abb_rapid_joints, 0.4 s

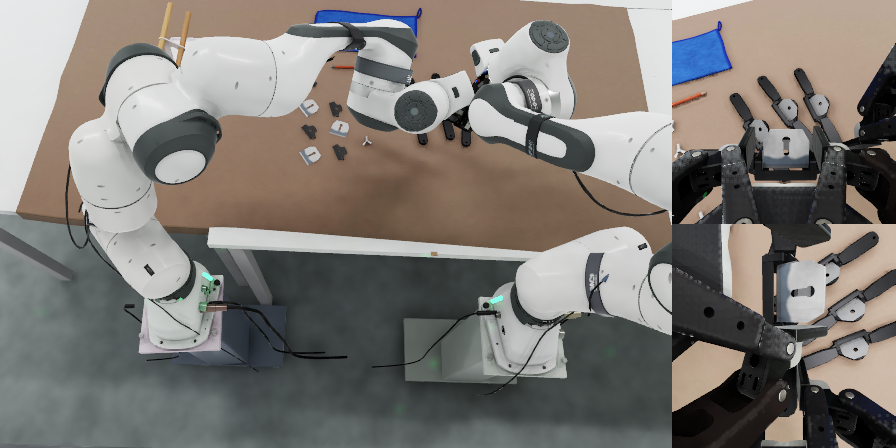R joints 23 -31 1 -156 8 139 -48, 372 -228 149, 17 18 -97, 92 -38 9, 24. L joints -52 13 -15 -112 62 148 -83, 410 -170 173, 64 -26 -73, -40 -92 -1, 55. Camera -299 25 1114, 37 2 -93, 7 -100 1
T_ROB_R: MoveAbsJ [23.1,-31.3,1.3,-155.8,8.4,138.7,-48.0], vmax, fine, tool0;
T_ROB_R: g_MoveTo 23.6;
T_ROB_L: MoveAbsJ [-52.1,13.3,-14.6,-112.1,61.8,148.0,-83.2], vmax, fine, tool0;
T_ROB_L: g_MoveTo 54.6;

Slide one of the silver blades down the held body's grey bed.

T_ROB_R: g_MoveTo 0.5;
T_ROB_L: MoveAbsJ [-51.8,9.9,-15.2,-114.7,59.9,147.6,-81.9], vmax, fine, tool0;
T_ROB_L: g_MoveTo 53.3;
